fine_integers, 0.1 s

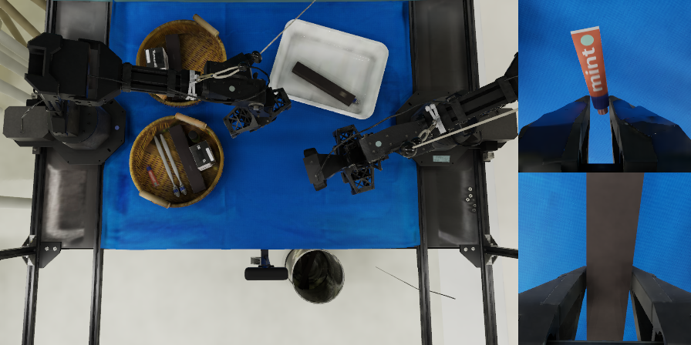R -109 -203 91, -1 1 -100, 96 28 0, 27. L -9 12 103, 0 -1 -100, 47 -88 1, 12. Camera -235 11 958, 12 -1 -99, 0 -100 1
-10947,-20331,9061,-18792,-25006,-120,2657,-946,1200,10268,30348,7640,-63,1155

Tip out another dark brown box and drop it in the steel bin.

-11372,-19667,8761,-17314,-25995,-192,51,-2499,4509,11328,30645,7162,-1,0
